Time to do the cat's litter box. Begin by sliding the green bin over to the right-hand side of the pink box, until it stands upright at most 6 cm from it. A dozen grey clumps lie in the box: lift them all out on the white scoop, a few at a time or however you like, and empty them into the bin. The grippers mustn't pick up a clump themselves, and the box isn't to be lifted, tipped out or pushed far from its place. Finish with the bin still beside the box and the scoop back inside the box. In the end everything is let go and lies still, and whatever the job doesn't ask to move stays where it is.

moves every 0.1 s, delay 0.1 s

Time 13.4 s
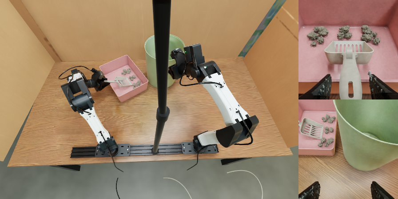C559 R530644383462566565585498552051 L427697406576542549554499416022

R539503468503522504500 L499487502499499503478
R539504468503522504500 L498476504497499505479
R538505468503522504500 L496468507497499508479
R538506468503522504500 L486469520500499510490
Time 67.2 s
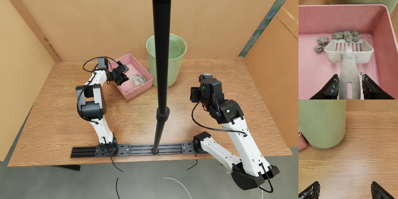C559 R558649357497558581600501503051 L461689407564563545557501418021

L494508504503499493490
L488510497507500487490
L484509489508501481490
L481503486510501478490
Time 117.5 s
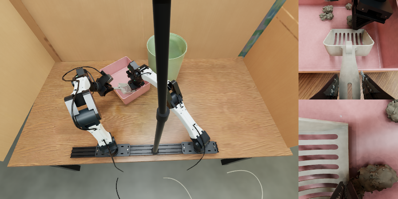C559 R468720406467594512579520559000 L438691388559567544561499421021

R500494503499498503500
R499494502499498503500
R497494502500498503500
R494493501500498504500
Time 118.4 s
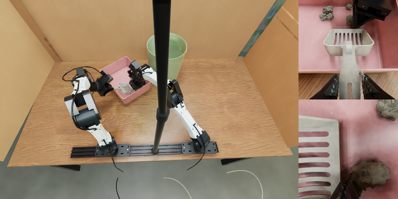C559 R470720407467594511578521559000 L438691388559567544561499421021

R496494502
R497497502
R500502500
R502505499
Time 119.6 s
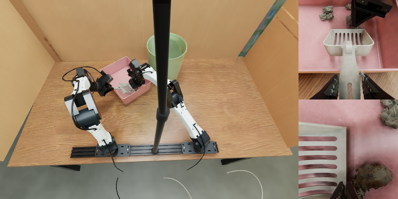C559 R468717407464592511576523560000 L438691388559567544561499421021

R500502500
hold
hold
hold
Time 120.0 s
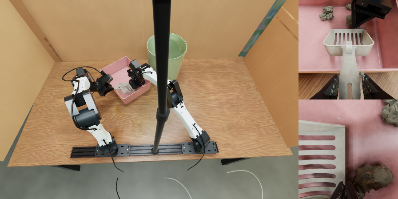C559 R468718407464593511577523560000 L438691388559567544561499421021

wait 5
R500488500
R500476500
R500463500503501502500
R500457500505501504500
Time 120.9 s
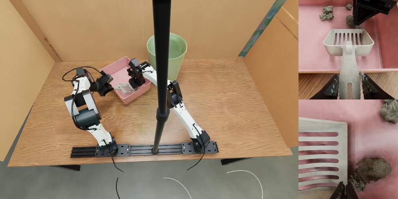C559 R469714407465593509577523560000 L438691388559567544561499421021

R503460497505502503500
R505445494507502505500
R508435493510503507500
R510432490511504508500
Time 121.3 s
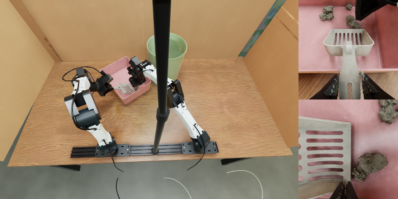C559 R470708406463592511576523560000 L438691388559567544561499421021

R518438485511506506500
R526447482510508504500
R532455479509509502500
R525466485506507502500
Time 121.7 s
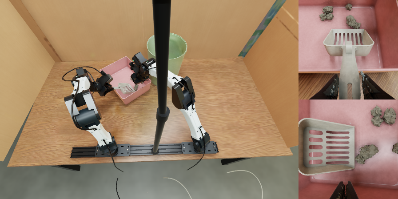C559 R474693401458588522577522560000 L438691388559567544561499421021

R528470485507508501500 L503498500499500502490
R533473484508510501500 L505496500497500505490
R542472479508511500500 L507494499496500507490
R534471484508510501500 L506494500496500508490
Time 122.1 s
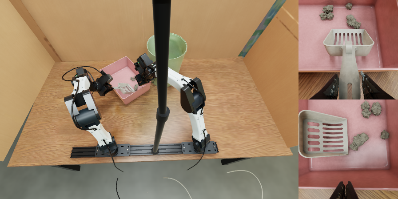C559 R483688396460587529581518556000 L438690388558569544561498421021

R535470485509510501500 L506495499497499507490
R537474483508511501500 L504495499498499506490
R542476479508512500500 L504496498498499506490
R534476485508510501500 L505494499499499505490
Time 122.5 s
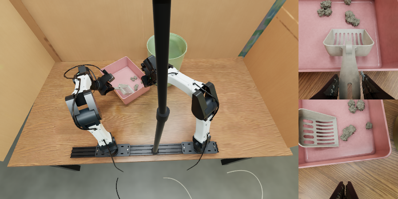C559 R493681391463585538585515551000 L439690388555573541561498421021

R535476484509510501500 L504495499500499504490
R538478482508511500500 L503496498500499504490
R543479479508512500500 L502498498500499504490
R535479484508510500500 L502498498500499504490
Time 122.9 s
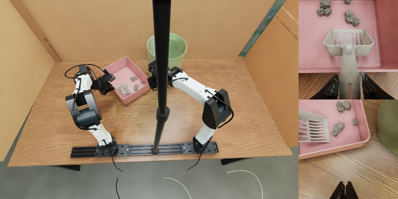C559 R504675385466581547589511544000 L439690388555573540561498421021

R537481483508510500500 L503498498500499504490
R539484481508511500500 L503498498500499504490
R544483478508512500500 L502498498500499503490
R536484482507510500500 L502498497500499503490
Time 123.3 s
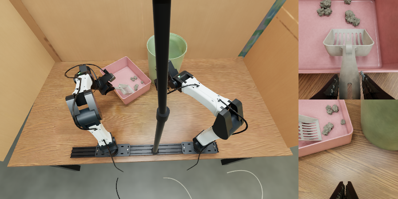C559 R512670381470578555592508539000 L439690388555574540561498421021

R537485482507511500500 L502498497500499503490
R539488480507511499500 L502498497
R545487477507512499500 L502500497
R537487482507510500500 L502502497
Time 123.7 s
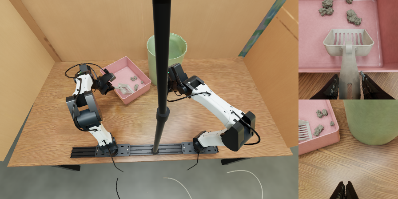C559 R522664375474574562595506532000 L439689388552575541561501421021

R537487482507510500500 L502503498
R538490480506511499500 L502501499
R543489477507512499500 L502501499
R535490482507510500500 L501501499
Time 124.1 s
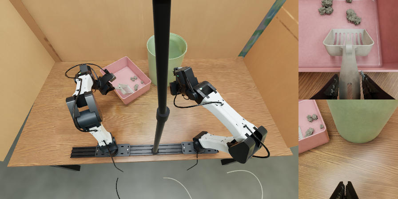C559 R533659370480570569597504525000 L440689388552575541562501421021

R536491482507510499500
R537493481506510499500
R538493481506511499500
R534492483506510499500
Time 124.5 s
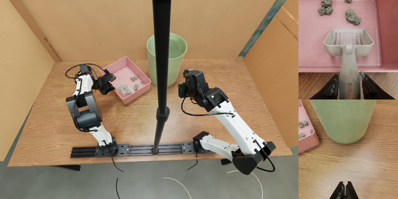C559 R543654365486565575599503516000 L440689388552575541562500421021

R524499488504507499500
R520501490503506498500
R519502490502505498500
R519502489502505498500
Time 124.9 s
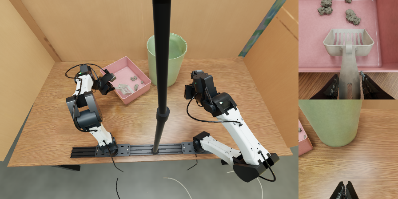C559 R550650362490561578599503510000 L440690388552575541562500421021

R517501490503504499500
R515501491503503499500
R513503492502503498500
R512505492501503498500
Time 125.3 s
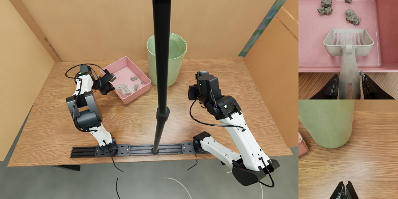C559 R554648360493559580600502507000 L440690388552575541562500421021

R511505492501503498500
R512504492502503499500
R510504494
R507506495
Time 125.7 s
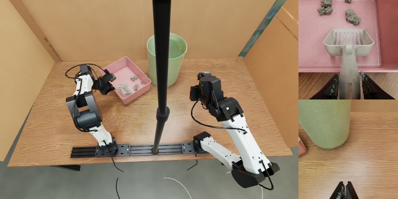C559 R556647358495558581600502505000 L440690387552575541562500421021

R504508496
R504508496
R504508496
R504508496
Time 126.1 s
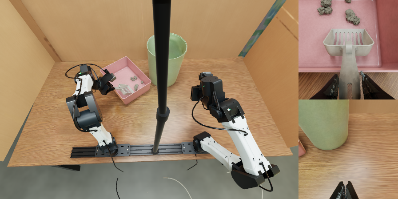C559 R557648358495558581600502504000 L440690387552575541562500421021

R503505497
R503502499
hold
hold
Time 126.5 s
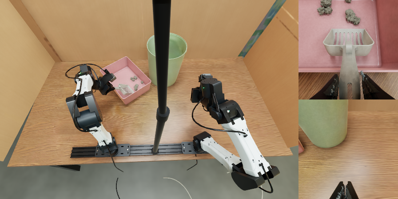C559 R558649357496558581600501504000 L440690387552575541562500421021

hold
hold
hold
hold
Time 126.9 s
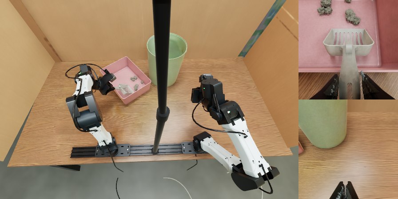C559 R558649357496557582600501504000 L440690387552575541562500421021

L507501503
L515501505499500500490
L523501507
L526501507
L525501509498497500490
L524500510498496500490
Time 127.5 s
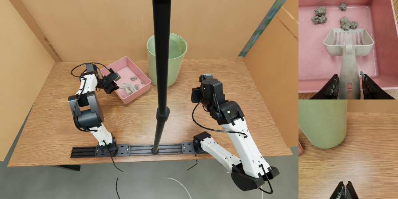C559 R558649357496557582600501504000 L449690390554574539559500419021

L522500513498496501490
L521500515498496501490
L519501517498496501490
L517501521499496501490
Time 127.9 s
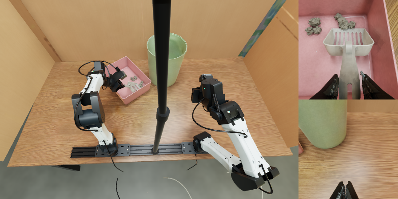C559 R558649357496557582600501504000 L456690393554575539558500419021

L516500523499496501490
L515499523499496501490
L509499518500496501490
L503499514500496502490
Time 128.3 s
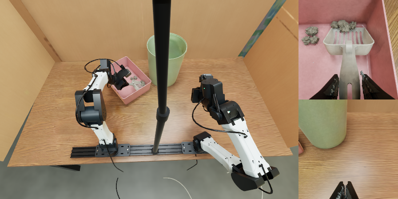C559 R558649357496557582600501504000 L462690398554575538559499419021

L500499510500496502490
L500499510500497502490
L497500507503498499490
L493500504505498496490
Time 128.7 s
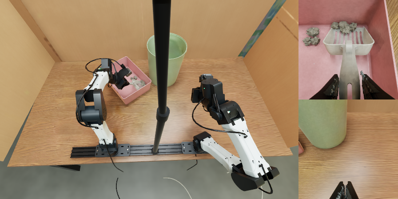C559 R558649357496557582600501504000 L463690398554575539560499420021

L488502496508499490490
L485504486509500485490
L483498483512501482490
L484492482514502481490
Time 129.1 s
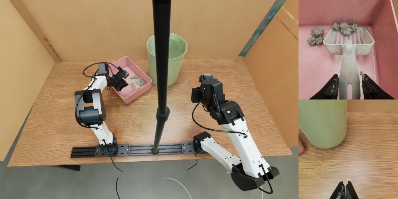C559 R558649357496557582600501504000 L459694398559567546562499422021

L486485485516503479490
L487481485516504478490
L486474487516504478490
L485469488517504478490
